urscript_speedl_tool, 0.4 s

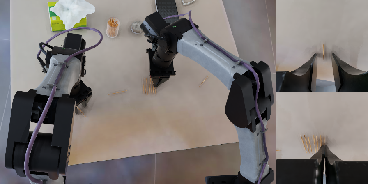R 216 844 361, 0 100 -1, 100 0 6, 1. L -28 844 264, 0 100 -2, 74 2 68, 28. Camera 859, 17 92 35, 98 -18 0

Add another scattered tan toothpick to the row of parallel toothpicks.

speedl(in_tool([0.000, 0.000, 0.001, 0.00, 0.00, 0.00]), a=5) # right
rq_move(255) # right
speedl(in_tool([0.000, 0.002, -0.002, 0.00, 0.00, 0.00]), a=5) # left
rq_move(173) # left
